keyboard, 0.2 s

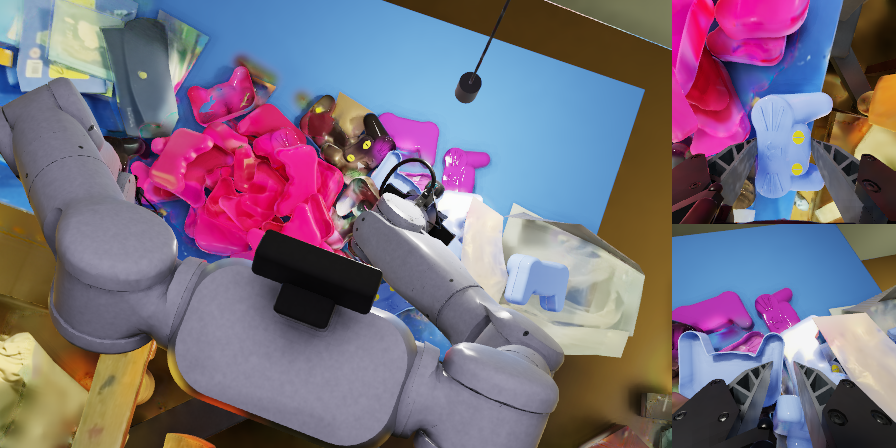R 166 1624 283, 37 88 29, 75 -10 -65, 23. L -367 1669 261, -1 100 -2, -17 -2 -98, 57. Camera 1699, 0 99 15, 100 0 0

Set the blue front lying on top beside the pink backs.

R> d1 f3 w1 x1 L> f4 x41
